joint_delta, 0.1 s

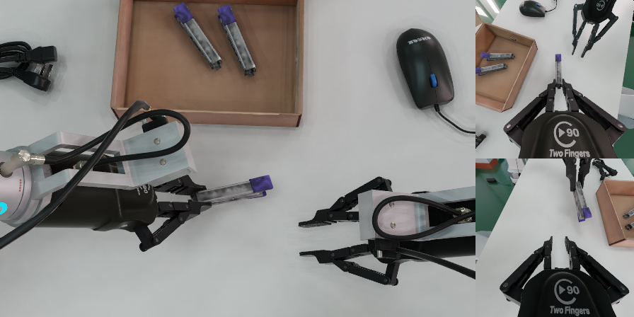R joints 86 -56 -77 26 -48 -83 -23, 403 -80 46, 0 77 -64, 100 0 0, 31. L joints -103 50 88 -73 68 60 -43, 443 50 95, 11 -58 -81, -95 -29 8, 16. Camera 299 -2 847, 25 1 -97, 0 -100 -1

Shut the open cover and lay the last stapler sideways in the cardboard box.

R501499500494501497498501 L408514552429582475252484
